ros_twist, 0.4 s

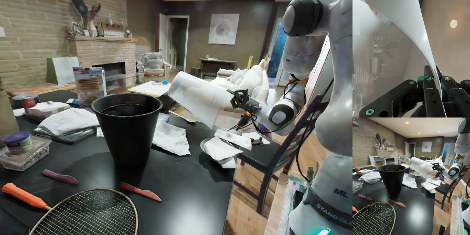R 456 -399 282, 94 -5 35, -34 12 93, 7. Camera 159 505 522, 52 -74 -41, -80 -59 6

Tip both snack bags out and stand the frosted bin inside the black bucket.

twist: {linear: {x: -0.057, y: 0.078, z: 0.191}, angular: {x: -0.26, y: 0.48, z: 0.93}}
gripper: {position: 0.000}
